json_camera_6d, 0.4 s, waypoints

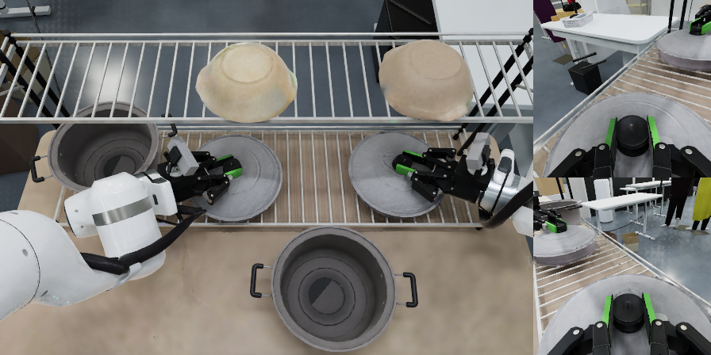R 311 -34 904, -84 -35 43, 52 -75 41, 37. L -79 -25 905, 81 -31 50, 53 74 -41, 37. Camera 904, -1 -47 -88
{"right": {"position": [0.311, -0.034, 0.904], "rotation": [-0.182, -0.561, -0.807, 0.519, -0.752, 0.406], "gripper": 0.037}, "left": {"position": [-0.079, -0.025, 0.905], "rotation": [0.243, -0.593, -0.767, 0.530, 0.744, -0.407], "gripper": 0.037}}

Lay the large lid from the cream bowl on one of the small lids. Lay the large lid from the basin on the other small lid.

{"right": {"position": [0.311, -0.028, 0.914], "rotation": [-0.181, -0.555, -0.812, 0.517, -0.756, 0.402], "gripper": 0.000}, "left": {"position": [-0.077, -0.021, 0.917], "rotation": [0.242, -0.590, -0.770, 0.530, 0.746, -0.404], "gripper": 0.000}}
